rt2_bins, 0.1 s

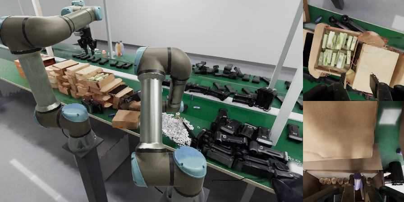R 420 322 85, 2 86 -50, -100 3 0, 13. L 410 609 392, 8 1 -100, -26 97 -1, 44. Camera -440 -410 710, 75 45 -49, 51 -86 0

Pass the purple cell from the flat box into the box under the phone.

0 128 134 127 128 128 128 255 128 128 128 128 128 128 127
